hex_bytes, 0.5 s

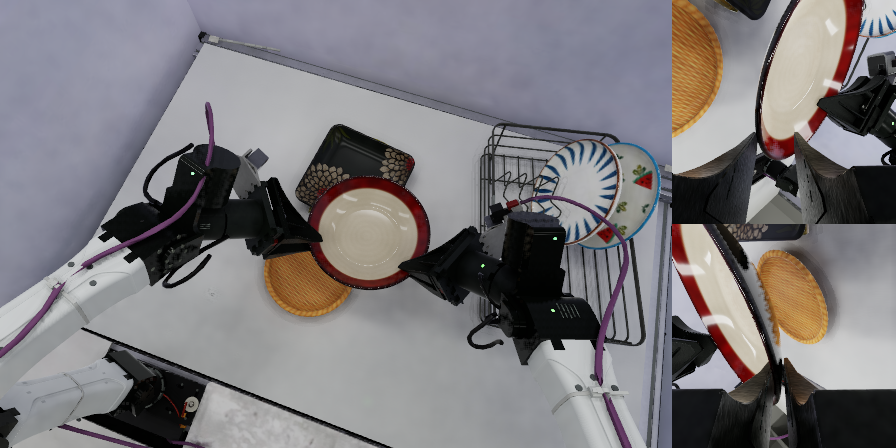R 116 612 146, -55 67 51, 47 75 -48, 6. L -46 593 185, 75 62 24, 59 -79 18, 30. Camera 774, 0 94 33, 100 0 0

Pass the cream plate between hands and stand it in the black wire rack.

90C7A36B45F39756F1FFF87B73D72A7F59716FBAD3
